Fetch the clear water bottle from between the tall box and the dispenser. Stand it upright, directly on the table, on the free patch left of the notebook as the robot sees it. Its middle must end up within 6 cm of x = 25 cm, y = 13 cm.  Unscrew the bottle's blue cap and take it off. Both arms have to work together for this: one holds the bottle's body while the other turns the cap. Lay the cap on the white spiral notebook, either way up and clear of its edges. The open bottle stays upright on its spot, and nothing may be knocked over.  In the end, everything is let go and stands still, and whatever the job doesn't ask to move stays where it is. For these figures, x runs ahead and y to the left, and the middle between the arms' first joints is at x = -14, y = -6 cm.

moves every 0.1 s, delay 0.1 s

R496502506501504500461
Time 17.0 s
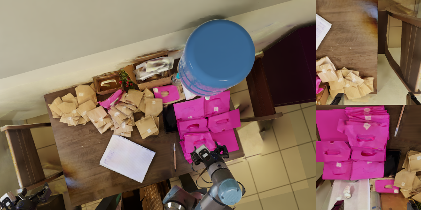C586 R549787225489589545402499479087 L365784182487588545403498477088

R492504513501507499461
R483509527503516499460
R475513540504522498490
R464518555506531497472
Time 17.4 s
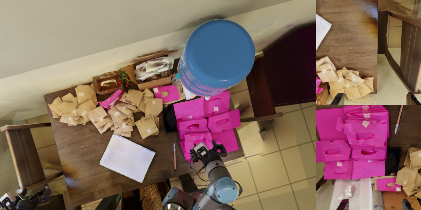C586 R547788228492589546401499484068 L365784182487588545403498477088

R456522567507538497488
R449525575509543497500
R445526580510546496500
R443526583511548496500
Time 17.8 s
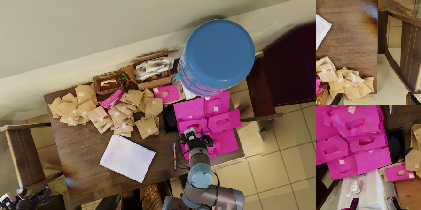C586 R539794243509587549401502513048 L365784182487588545403498477088

R441526584511548496500
R443527584511547496500
R445529584511546495500
R455532584509541496500
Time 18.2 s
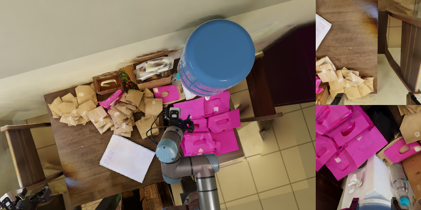C586 R526800263531582547414503551048 L365784182487588545403498477088

R464536584508536496500
R478539581506528497500
R490542577505521497500
R501540569503514498500
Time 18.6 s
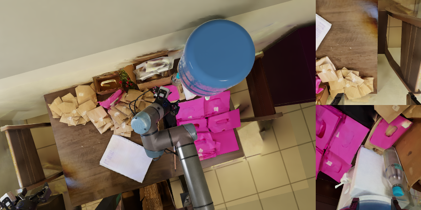C586 R517808283548578540434501575048 L365784182487588545403498477088

R508538561502509499500
R511532549501505499500
R513526539501503500500
R510517526
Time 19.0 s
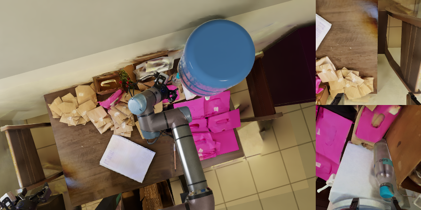C586 R517817298552577537441500581048 L365784182487588545403498477088

R507511517
R504506509
R502503505
R501501503
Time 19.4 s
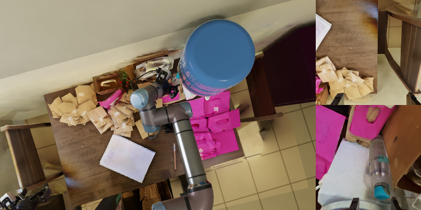C586 R519820302552577537442500582048 L365784182487588545403498477088

R501500502
hold
hold
hold
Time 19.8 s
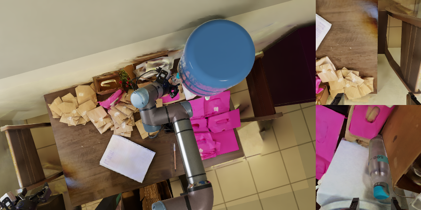C586 R520821303552577537442500582048 L365784182487588545403498477088

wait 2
R501505504
R502509509
R505516516
R508522522
R511525522
R514527521
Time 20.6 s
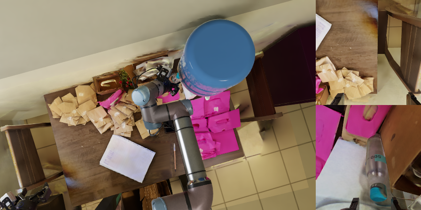C586 R521824306552577537442500582048 L365784182487588545403498477088

R515526517
R515525515
R513520511
R510517507
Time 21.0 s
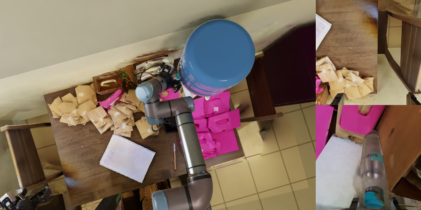C586 R524830311552577537442500582048 L365784182487588545403498477088

R507511504500500500460
R504507502500500500460
R502504500500500500460
R500503500
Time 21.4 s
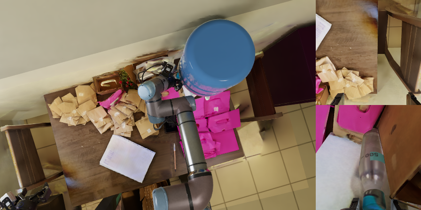C586 R526832313552577537442500582048 L365784182487588545403498477088

R500502499499500500464
R499501499499500500468
R499501499499500500468
R499501499499500500468
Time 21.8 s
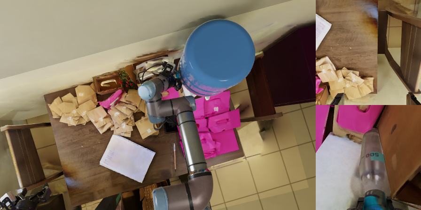C586 R526833313552577537442500582033 L365784182487588545403498477088

hold
hold
R499493498
R498485497
R495477491
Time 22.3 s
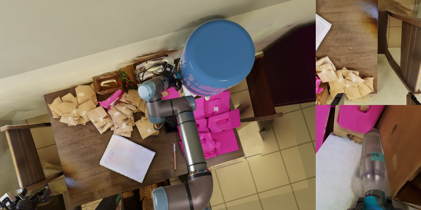C586 R526833313552577537442500582033 L365784182487588545403498477088

R493470485
R489464474
R486463463
R481464454501498500490
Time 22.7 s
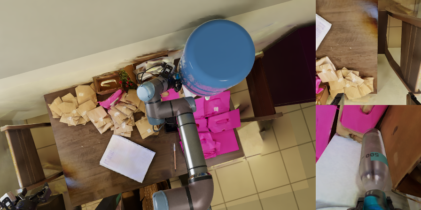C586 R525827309552577536442501582033 L365784182487588545403498477088

R476465448501497500490
R465465440501492500490 L501504501501503499500
R455465433501488500490 L501509503503507498500
R442469429501482500490 L503519506505514496500
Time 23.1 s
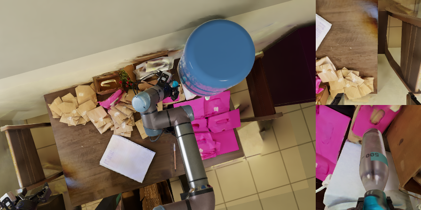C586 R519819297551577538440500580033 L366784182488588546403498477088

R433473426501478500490 L504527508508520494500
R424481427501472500490 L505535511510526492500
R418488428501468500490 L506541513512530491500
R413493429501465500490 L507544514513533490500
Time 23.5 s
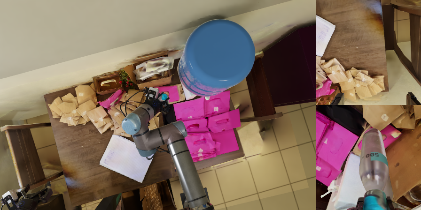C586 R504814280544577546427500569033 L367790184499586551400504492088

R411497430500464500490 L507546514514535490500
R409499431500463500490 L507547514515535489500
R409500431500463500490 L507547513515536489500
R408500431501462500490 L506547513516536489500
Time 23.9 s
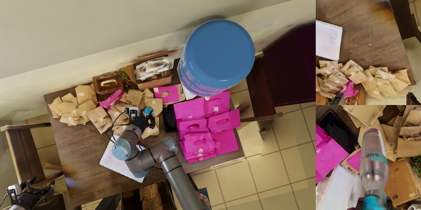C586 R483813264529577557410500544033 L369801187522579557403512521088

R408500431501462500490 L506547513516536489500
R408500430501462500490 L506547512515535488500
R408500430501462500490 L506547512515535488500
R408500430501462500490 L506547512515535488500
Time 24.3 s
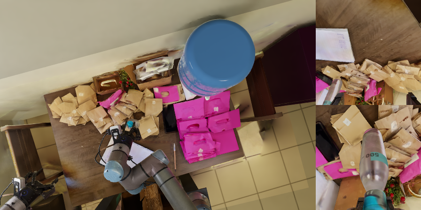C586 R461814247510577563401501514033 L370813191546569555415516551088

R408500430501462501490 L506547512515535488500
R408500429501462501490 L506547513515535488500
R408500429500462501490 L506546513515535488500
R411501431500463500490 L506546513515535488500
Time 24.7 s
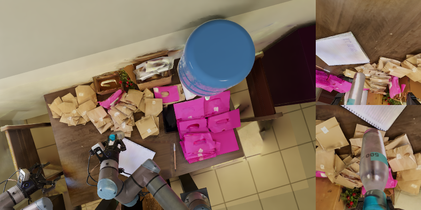C586 R439815231489577563401500483033 L372824193568558545436516575088

R414502434500465500490 L506547513515535488500
R424505442501471500490 L507547513515535488500
R434510449501476501490 L508547512515534489500
R445519457501484501490 L514547512513531490500
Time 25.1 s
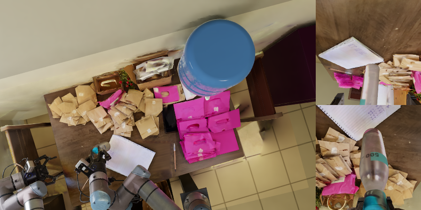C586 R419816215472577557410500456033 L374836196584546529463511592088

R453526462500489501490 L521547511512528491500
R461531469500494501490 L531546509509522492500
R468534474500497500490 L540546507507517494500
R477534482 L545542506504511496500
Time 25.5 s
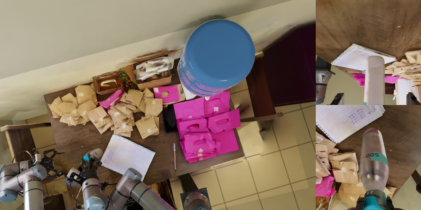C586 R407822206466577554416500446033 L378847199592537512486503599088

R485532488 L547538505503507497500
R492526493 L542532503501504498500
R496520496 L536526502
R498512498 L525517501
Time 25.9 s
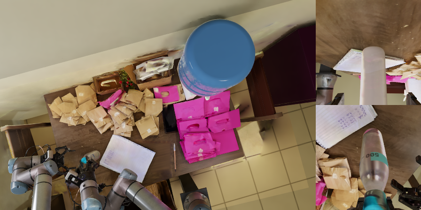C586 R403830203465577553416500445033 L389856200594534506494500600088

R499506499 L516511500
R499502499 L509506500
L505503500
L503502500
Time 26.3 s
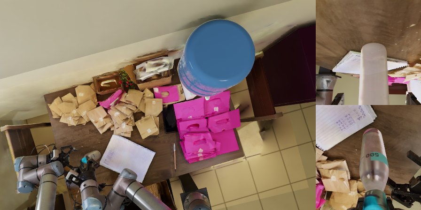C586 R403833202465577554416500445033 L393859200594534505494500600088

L502501500
L501501500
hold
hold
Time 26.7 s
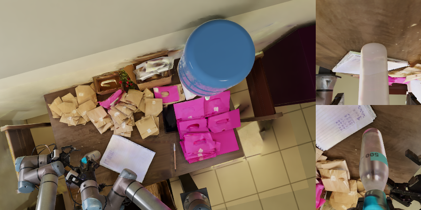C586 R402833202465577554416500445033 L394859200594534505494500600088

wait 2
R500500500500500500528 L506502500
R500500500500500500528 L512504500
R500500500500500500528 L521508501
R500499500500500500528 L529511501
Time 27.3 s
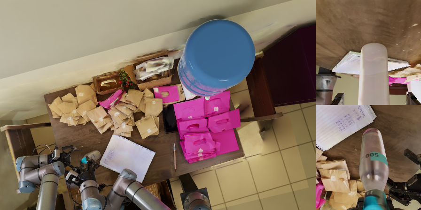C586 R402833202465577554416500445034 L395860200594534505494500600088

R500499500497500499525 L532512502
R500498500494500497508 L533512502
R500496500488500493500 L528510501
R501495500483500489500 L523508501
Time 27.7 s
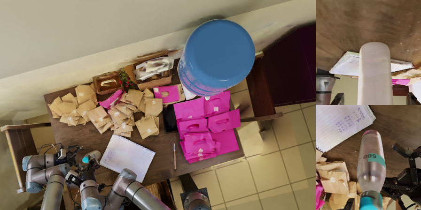C586 R402833202466579552416500445060 L402863201594534505494500600088

R502493499476500484500 L515505500500500500460
R502492499470500481500 L509503500500500500460
R503492498468500479500 L504501500500500500460
R503492498467500479500
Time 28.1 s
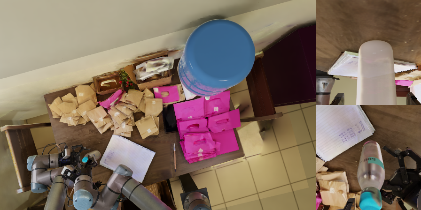C586 R402832201476590537417500445060 L407864201594534505494500600081

R504492498470500481500 L501500500500500500460
R503492498473500483500 L500500500500500500460
R503494498478500486500 L500500500500500500460
R502495499483501489500 L499500500500500500460
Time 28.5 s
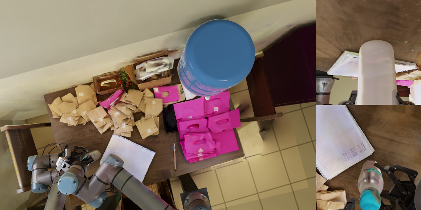C586 R403830201492599512417500445060 L407864201594534505494500600051

R502497500489501493500 L499500500500500500460
R501498500493500496500
R501499501496500498500
hold
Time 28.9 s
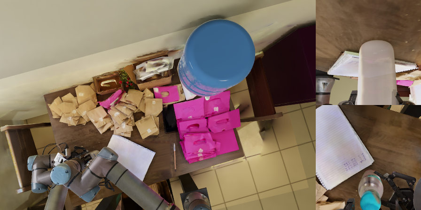C586 R403829200499600501416500445060 L407864201594534505494500600051

hold
hold
hold
hold
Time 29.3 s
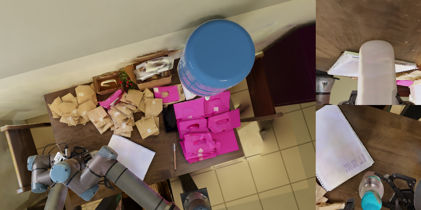C586 R403829201500600500416500445060 L407864201594534505494501600051

hold
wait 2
R502506500500500500486
R504511501500500500486
R504515501500500500486
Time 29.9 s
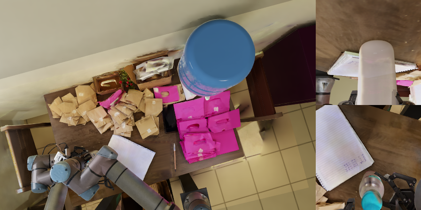C586 R403829201500600500416500445060 L407864201594534505494500600051

R503518501
R502515501500500500495
R501512500
R501508500500500500460
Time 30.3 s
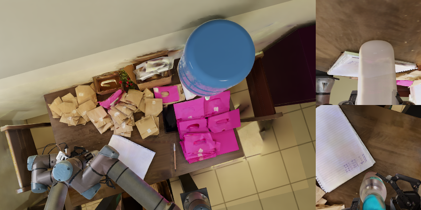C586 R404833201500600500416499445046 L407864201594534505494500600051

R501506500500500499460
R501504500500500499460
R501502500
R500501500500500500466
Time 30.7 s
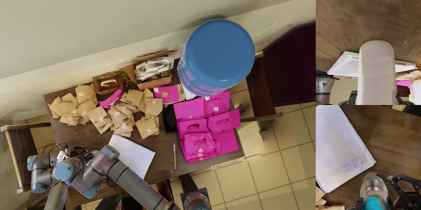C586 R404835201500600500416500445033 L407864201594534505494500600051

R500501499500500500468
R500501499500490500468
R500501499500480500468
R500500499500458500490
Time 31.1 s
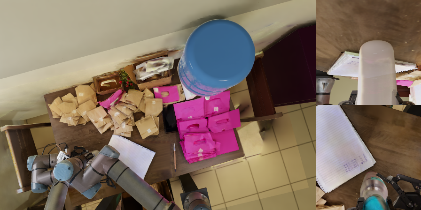C586 R404835201500600500418500443033 L407864201594534505494500600051

R500500499500438500490
R501499499500421500490
R501499499500409499490
R501497499500402499490
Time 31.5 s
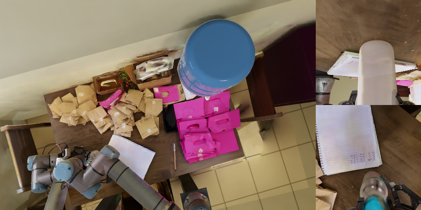C586 R404835201499600500450500413033 L407864201594534505494500600051

R501496499500397499490
R500494499500393500490
R500493499500388500490
R499493499500383500490
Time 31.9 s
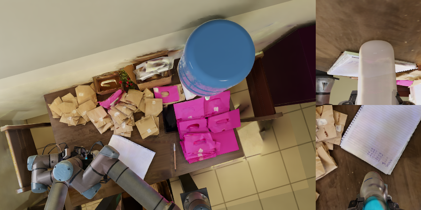C586 R404834201500600500509500400033 L407864201594534505494500600051

R499493499500379500490
R500494499500376500490
R500494499500373500490
R500495500500379500490
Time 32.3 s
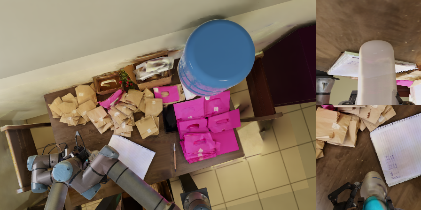C586 R404833201500600500578500437033 L407864201594534505494500600051

R500494500500384500490
R500491500500398500490
R500488500500412500490
R500482499500433500490
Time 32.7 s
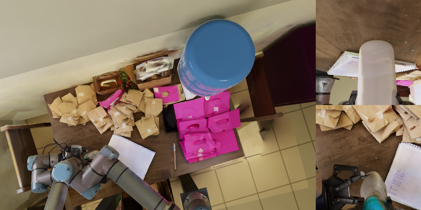C586 R404833201500600499600500503033 L407864201594534505494500600051

R500478499500453500490
R500478499500472500490
R500480499500486500490
R499486499500493500490
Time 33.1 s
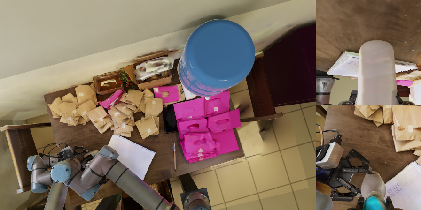C586 R404829201501600500589500547033 L407864201594534505494500600051

R499490499500497501490
R499494499
R500496499
R500497499
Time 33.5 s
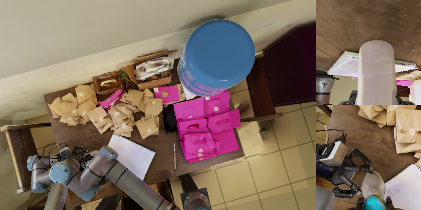C586 R404826201500600500587500550033 L407864201594534505494500600051

R500498499
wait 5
R508499500
R517499499
R535498496
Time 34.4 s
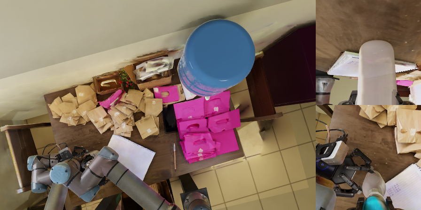C586 R405825201500600500586500550033 L407864201594534505494500600051

R551497494
R566505492
R577514491
R578535490
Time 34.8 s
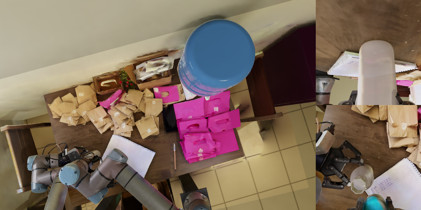C586 R416825200500600500586500550033 L407864201594534505494500600051

R576553490
R572569490
R569580491
R565584491
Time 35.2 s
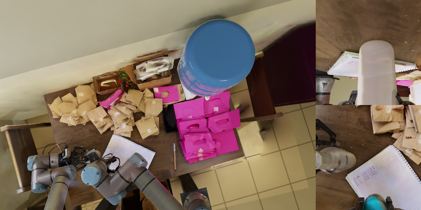C586 R434836198500600500586500550033 L407864201594534505494500600051

R563586491
R552582493
R543578494
R529573495
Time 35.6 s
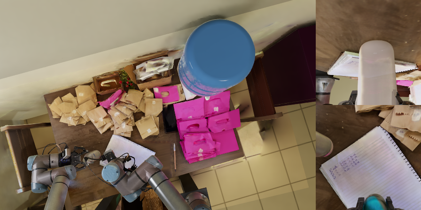C586 R448856196500600500586500550033 L407864201594534505494500600051

R518569497
R510559498
R506550499
R503538499
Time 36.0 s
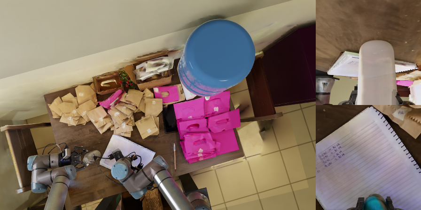C586 R454872195500600500586500550033 L407864201594534505494500600051

R502528499
R501518499
R500511500
R500506500
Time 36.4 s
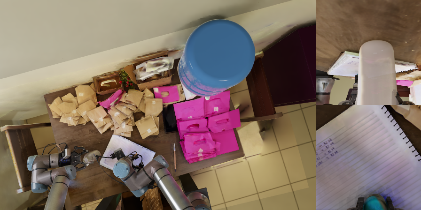C586 R454880195500600500586500550033 L407864201594534505494500600051

R500504500
R500502500
hold
hold
